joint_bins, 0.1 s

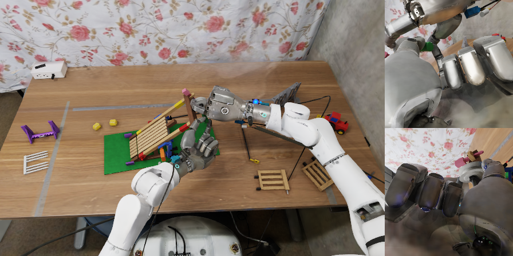R joints -39 -48 -21 -99 -110 25 -46, 587 -74 233, 81 39 -43, 8 -81 -58, 42, tips -48 -139 241, -47 -194 242, -19 -147 138, 2 -149 134, 22 -157 126. L joints 66 8 27 -121 -103 10 44, 516 -80 231, 72 -46 52, 3 -72 -69, 12, tips -68 158 223, -68 179 224, -35 155 127, -17 158 124, 2 165 116. Camera 33 -8 896, 56 -3 -83, -6 -100 0

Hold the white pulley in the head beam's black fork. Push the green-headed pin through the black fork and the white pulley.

128 128 128 128 128 128 128 0 128 128 128 128 128 128 128 128 128 128 128 128 128 128 128 128 128 128 128 128 128 128 0 128 128 128 128 128 128 128 128 128 128 128 128 128 128 128
